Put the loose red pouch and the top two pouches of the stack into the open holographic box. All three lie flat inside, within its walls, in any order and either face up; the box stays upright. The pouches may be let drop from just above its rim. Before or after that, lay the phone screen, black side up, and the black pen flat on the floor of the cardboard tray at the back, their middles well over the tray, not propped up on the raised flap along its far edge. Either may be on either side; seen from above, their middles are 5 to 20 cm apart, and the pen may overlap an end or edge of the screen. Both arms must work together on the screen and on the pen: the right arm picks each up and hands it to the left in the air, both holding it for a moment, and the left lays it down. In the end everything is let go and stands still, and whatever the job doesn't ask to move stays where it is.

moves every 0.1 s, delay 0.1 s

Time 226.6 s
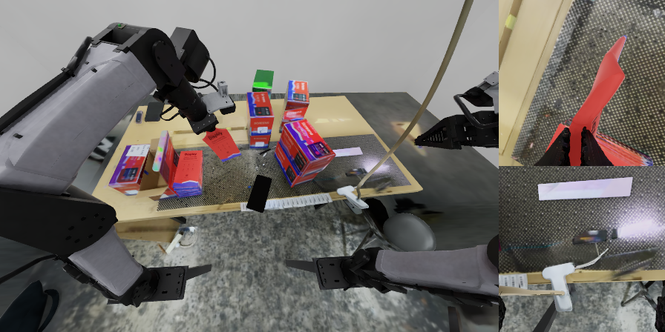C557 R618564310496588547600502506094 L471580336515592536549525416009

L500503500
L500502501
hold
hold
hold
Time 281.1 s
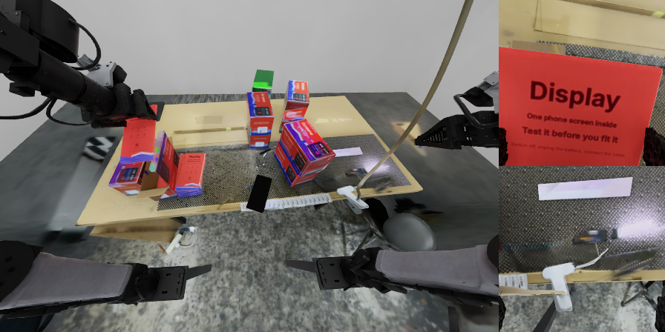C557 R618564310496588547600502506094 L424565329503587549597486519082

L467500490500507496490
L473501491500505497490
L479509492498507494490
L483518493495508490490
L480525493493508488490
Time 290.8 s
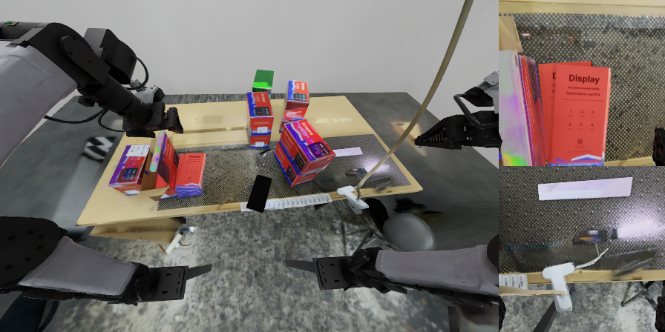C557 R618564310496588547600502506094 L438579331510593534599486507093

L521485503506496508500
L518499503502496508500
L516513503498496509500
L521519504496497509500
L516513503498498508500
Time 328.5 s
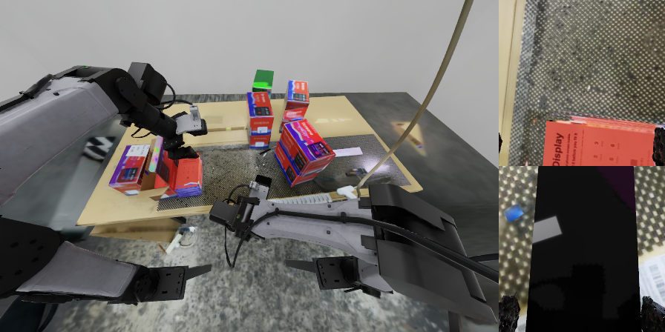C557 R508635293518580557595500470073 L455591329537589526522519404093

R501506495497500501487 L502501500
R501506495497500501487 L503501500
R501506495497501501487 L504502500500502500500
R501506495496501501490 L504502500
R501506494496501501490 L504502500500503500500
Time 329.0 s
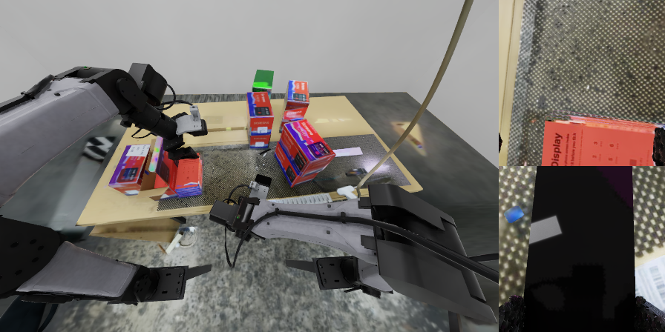C557 R508635293518580557595500470069 L455591328537589526521519404093

R500491496496499501490 L505503500500503499500
R500476497497498501490 L506504499500503499500
R500475497497498501490 L505504499
R497463504498490501490 L505503500
R492452513500483502490 L506502500501503499500
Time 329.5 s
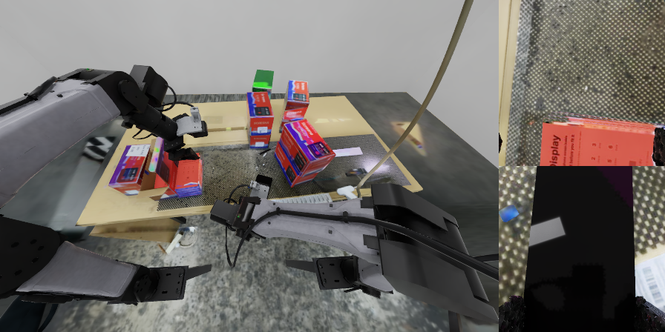C557 R510635293519581556596497472069 L456592328537589525520518404093

R488444520502477503490 L507502500501504499500
R486443523504473504490 L508503499500504499500
R484450522504471504490 L508503500501504499500
R483457521504470503490 L509503499500505499500
R482463520504469502490 L510504499500505499500
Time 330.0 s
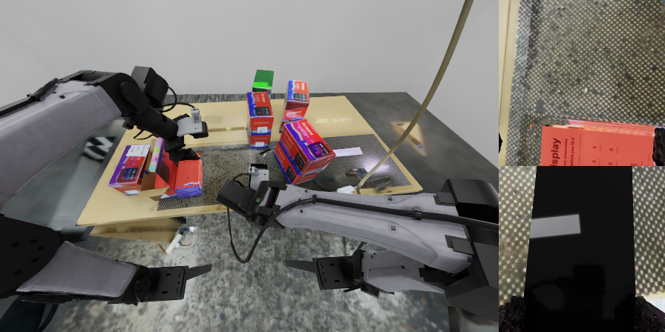C557 R509621300506581559600495497069 L456593328538589525519519404093

R481466519504469503490 L511504499500505499500
R481467517505469503490 L511505499500505499500
R480467517505468504490 L511507498500505499500
R479466517505468505490 L511507498500505499500
R478465518506468506490 L511507498500505499500
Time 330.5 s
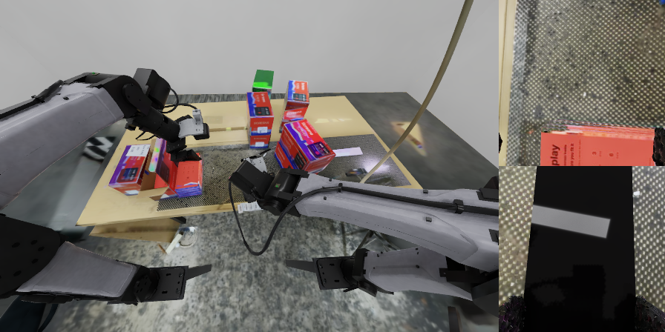C557 R508618306492582557595489530069 L458594328540589524516519403093

R477464517506468507490 L511505499500505498500
R477463516507467507490 L511505499500505498500
R476462516507467507490 L511505499500505499500
R476460517507467508490 L511506499500505499500
R475457517507467508490 L511506499500505499500
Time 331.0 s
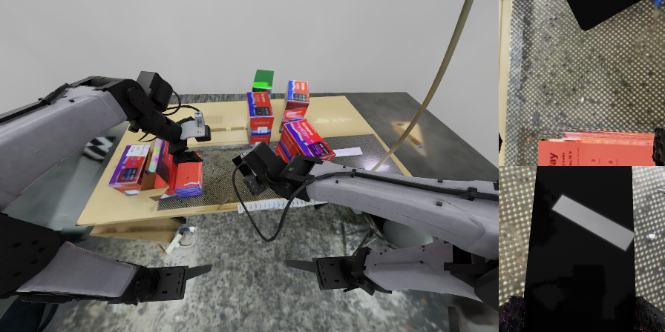C557 R508617312477584550579486560069 L459595327542588523513519403093

R472453519508467509490 L510507499499505499500
R470451520509466510490 L510506499499505499500
R472456517508466508490 L510507499499505499500
R475464515506466506490 L510507499499505499500
R477468513505466504490 L510508499499504499500
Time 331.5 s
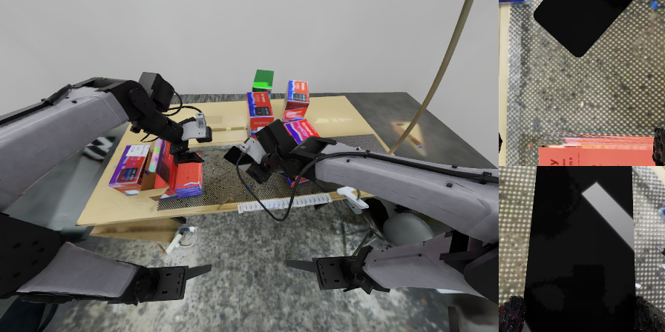C557 R506610319462582543557484580069 L460595327543587523510520403093

R478468512505466504490 L509509498498504499500
R479467511505466504490 L509509498498504499500
R479470510504466504490 L510509498498504499500
R479474509504466504490 L511511498498504499500
R480482506503471505490 L510511498497504499500
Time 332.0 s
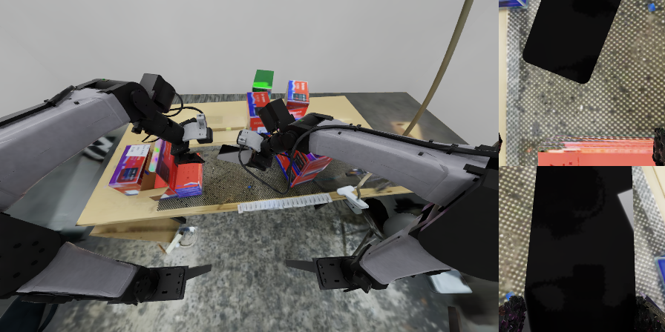C557 R502606328452583528522481596069 L461595327544587522508520402093

R481487501502477506490 L510510499498504499500
R482488498501483507490 L509509499498504499500
R481485499502487508490 L508510499497503499500
R481482503502489508490 L508510499497503499500
R482481505503491509490 L508511499497503499500
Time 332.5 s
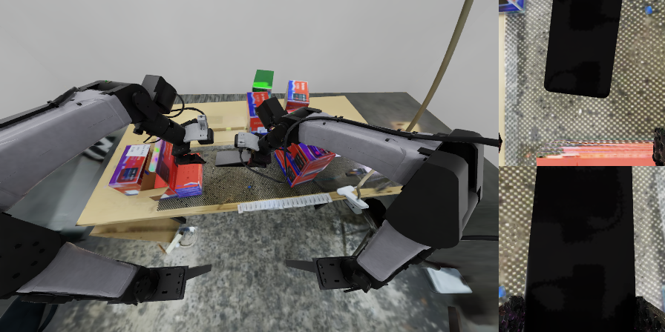C557 R500610329449585516501483598069 L462596327545587521507520402093

R483480505502492509490 L508511499497503500500
R485479503502494509490 L506509500498502501500
R485476502502495509490 L504507501
R486475501502496508490 L504507501
R486474502502497508490 L504507501
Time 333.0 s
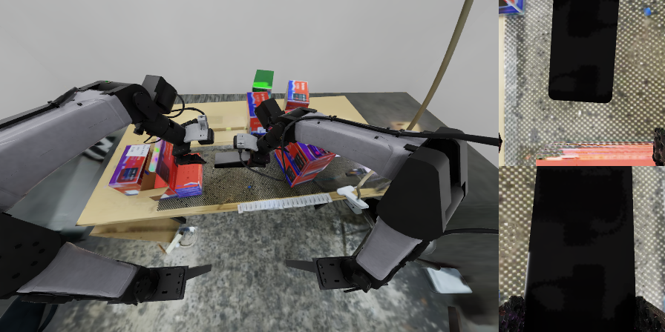C557 R499612330448584513497483598069 L462596326546586521507520402093

R486475502502497508490 L504507501
R487476502502497508490 L504507501
R487477501502497508490 L504507501
R487477501502497508490 L503505501
R487477501502497508490 L502502501
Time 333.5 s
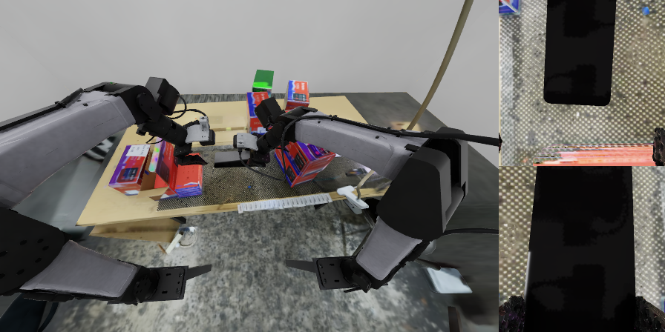C557 R499612330448584513497482598069 L463597326546587520505519402093

R487477501502497508490
R487477501502497508490
R488478501502497507490
R491483500501498506490
R495489499501499504490
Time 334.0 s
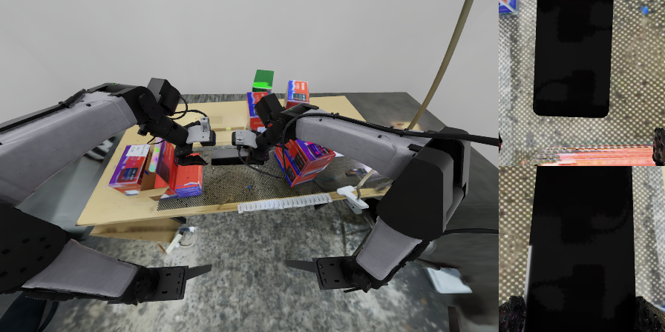C557 R497609330444582513496481598069 L463598326546587519505519402093

R497493499
R498494499
R498494499
R498494500
R498494500
R498494500
R498494500
R498494500
R498494500
R499494500
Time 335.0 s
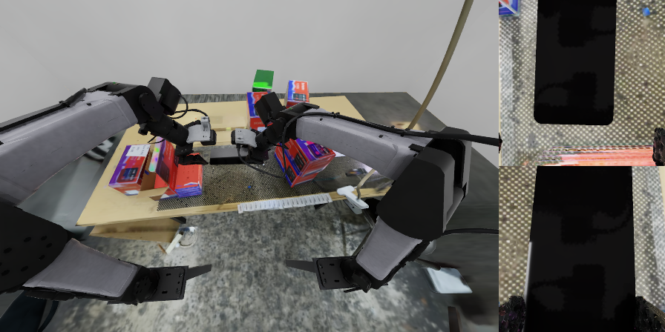C557 R496607330442581512495481598069 L464598327546587519505519402093

R499495500
R499495500
R499495500
R499495500
R499495500
R499495500
R499495500
R500495500
R500496500
R500496500
R500496500
R500496500
R500496500
R500496499
R500496499
R500497499
hold
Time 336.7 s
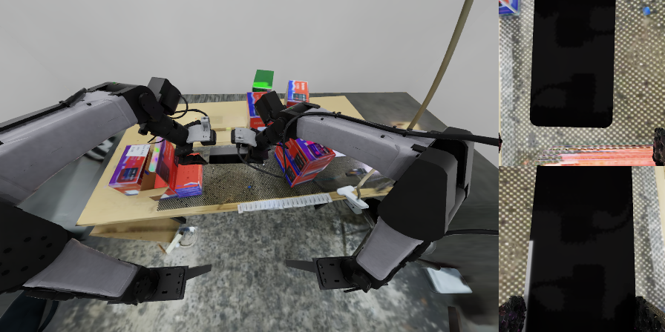C557 R496606330442580513495480598069 L464598327546587519505519402093

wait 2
L505508503
L509514506
L509515506
L508517507500500500500
L506516507
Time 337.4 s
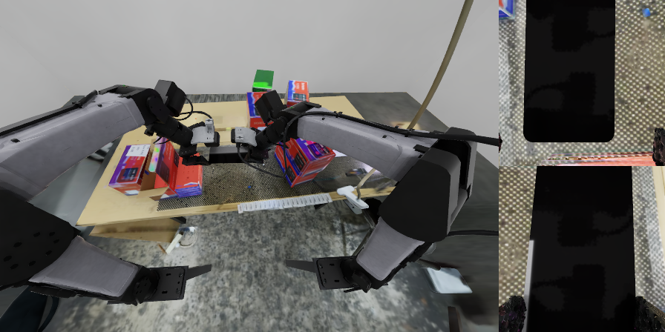C557 R496606330441580514495480598069 L466600327546587518503519402093

L506517506
L505516504
L504516503
L504515503
L504515503
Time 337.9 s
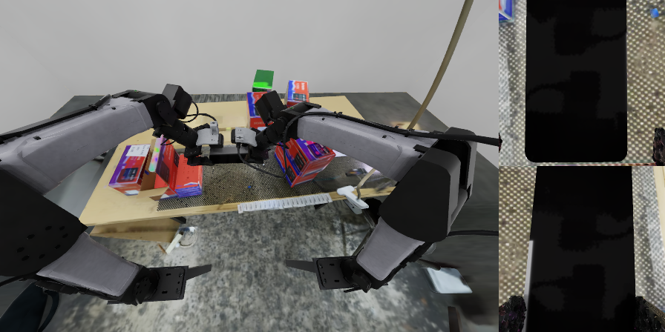C557 R496606330441580513496480598069 L468603329546587518502520402093

L504516502
L503515502
L502513501
L501510501
L500509500
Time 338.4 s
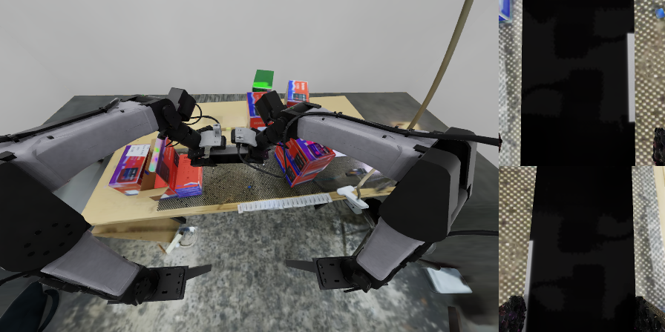C557 R496606330441580513496480598069 L470606330546587518502520402093

L499508499
L499509499
L499509499
L499508499
L499508499
L499508499
L499508499
L499508499
L499507499
L500504500
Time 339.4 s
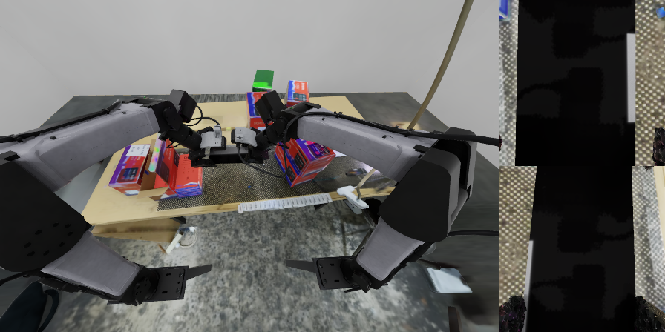C557 R496606330441580513496480598069 L470607330546587518502519402093

hold
hold
hold
L500501500500500500462
L500501500500500500462
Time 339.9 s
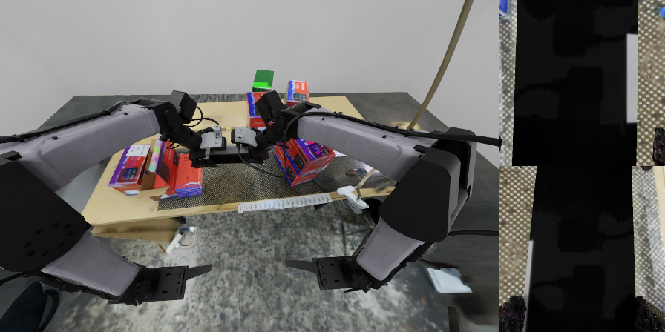C557 R496606330441580513496480598069 L470608330546587518504519402093

L500501500500501500479
L500501500500501500487
L500501500500501500487
L500501500500501500487
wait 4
R500500500500500500526
R500500500500500500526
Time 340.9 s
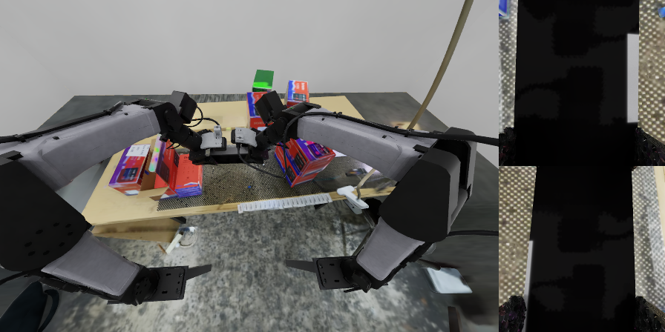C557 R496606330441580513496480598072 L470608330546587518504519402069

R500500501500500500519
L500497500
L500496500
L500496500
L500496500
L500496500
R507488498 L500496500
R514476496501499500500 L500496500
R521464494 L500496500
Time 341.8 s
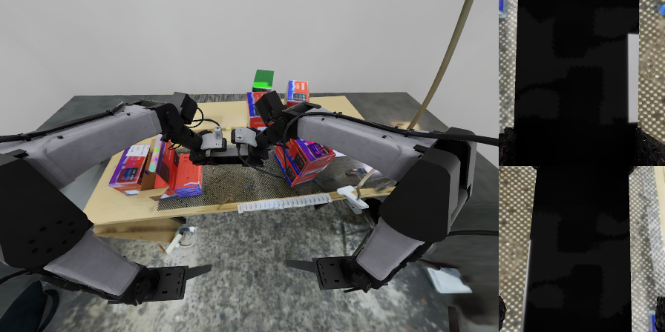C557 R496606330441580513496480598094 L470609330545587517503518402069

R526455493501499501500 L500497500
R519468494 L500497500
R512488493499498499500 L500497500
R506502493497498498500 L496498514503498500490
R504506494496498497500 L493500529505497500490
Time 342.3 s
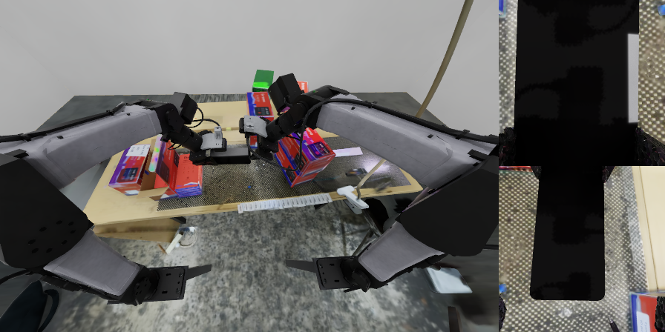C557 R502594330440578516497478597094 L470609330545587517503518402069

R504506495497498497500 L494500529505497500490
R503505496497498498500 L492504538507496501490
R502504497498499498500 L490507542507495501490
R502504497498499498500 L489506550509495501490
R502504497498499498500 L491504540508496501490
